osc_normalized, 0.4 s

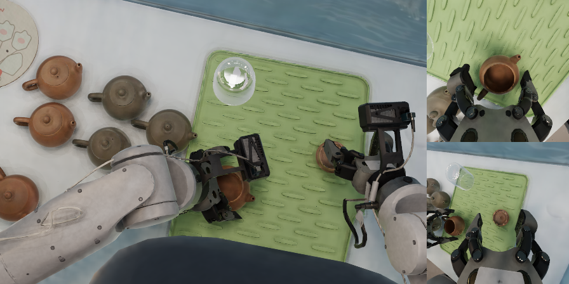R 430 -152 95, 62 39 -69, 32 -92 -23, 76. L 328 27 23, 24 -44 -87, -88 -47 -1, 99. Camera 179 18 1012, 22 5 -97, 22 -98 0

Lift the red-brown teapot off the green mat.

[0.000, 0.002, 0.001, 0.000, 0.000, 0.000, -0.76, 0.002, 0.003, -0.001, 0.000, 0.000, 0.000, 0.02]
